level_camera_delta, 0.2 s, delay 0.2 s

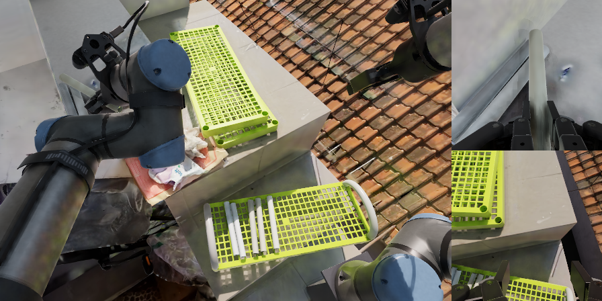R 300 377 406, -17 88 44, 94 1 34, 61. L -307 419 420, -72 59 38, 47 1 88, 19. Camera 911, -1 84 54, 100 1 0

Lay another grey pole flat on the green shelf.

R500500500500500500499 L506490500501500500481
